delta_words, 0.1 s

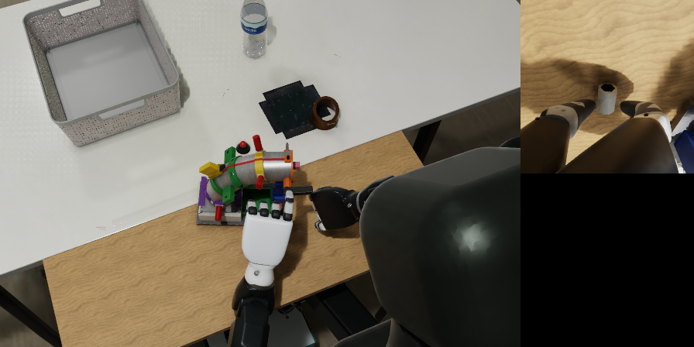R 149 1091 478, -4 98 22, -99 0 -17, 24, tips -21 53 216, -14 93 210, -21 60 145, -42 70 137, -64 81 133. L 56 934 466, 49 -1 87, -4 -100 1, 11, tips 25 102 182, 18 136 181, 26 99 132, 45 106 120, 66 117 112. Camera 1107, 0 88 48, 100 0 0

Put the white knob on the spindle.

R left 2 down 6 away 4 tipaway 0 open 9t500501500i500500500 L right 0 close 11t500500500i500500500
